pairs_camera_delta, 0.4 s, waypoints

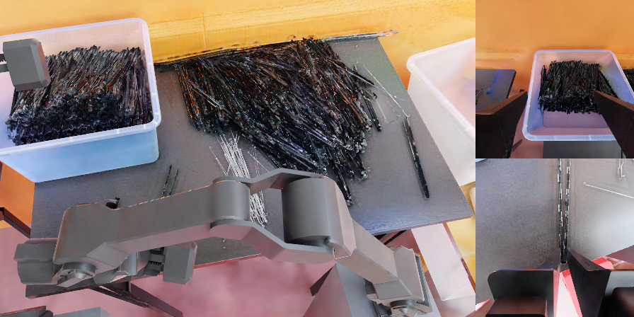R -152 154 697, 8 15 99, 99 14 -10, 7. L -352 -128 598, -15 -28 95, 98 -17 10, 86. Camera 708, -1 -52 -85

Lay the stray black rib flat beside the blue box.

R: position x=-10 y=+5 z=+1 rotation rx=+0.0 ry=-2.7 rz=-4.5 grip=-7 | L: position x=+0 y=+0 z=+0
